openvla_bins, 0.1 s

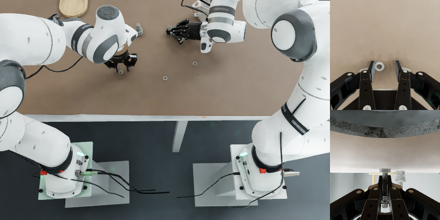R 20 -361 1182, -86 -16 49, -36 87 -35, 10. L -182 -177 1111, -2 36 93, 100 -8 5, 42. Camera 985, 2 -37 -93

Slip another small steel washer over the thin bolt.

128 128 128 128 128 128 0 128 128 128 128 128 128 123
